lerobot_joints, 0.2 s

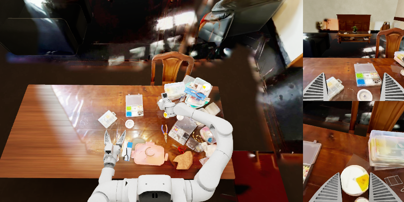R joints 28 -43 -97 -100 120 -27 -54, 633 -90 151, 54 7 -84, 22 -97 5, 61. L joints 127 -3 -9 -164 -6 18 -6, 345 256 278, 94 -1 -35, -1 -100 1, 119. Camera 50 21 1415, 42 -1 -91, 0 -100 1
{"right_j1.pos": 28.0, "right_j2.pos": -42.8, "right_j3.pos": -97.3, "right_j4.pos": -100.3, "right_j5.pos": 119.9, "right_j6.pos": -26.8, "right_j7.pos": -54.1, "right_grip.pos": 51, "left_j1.pos": 126.7, "left_j2.pos": -3.2, "left_j3.pos": -8.8, "left_j4.pos": -163.8, "left_j5.pos": -6.2, "left_j6.pos": 17.7, "left_j7.pos": -6.5, "left_grip.pos": 99}

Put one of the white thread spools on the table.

{"right_j1.pos": 26.0, "right_j2.pos": -41.2, "right_j3.pos": -98.2, "right_j4.pos": -100.6, "right_j5.pos": 118.1, "right_j6.pos": -25.2, "right_j7.pos": -53.3, "right_grip.pos": 45, "left_j1.pos": 126.7, "left_j2.pos": -3.2, "left_j3.pos": -8.8, "left_j4.pos": -163.8, "left_j5.pos": -6.2, "left_j6.pos": 17.7, "left_j7.pos": -6.5, "left_grip.pos": 99}
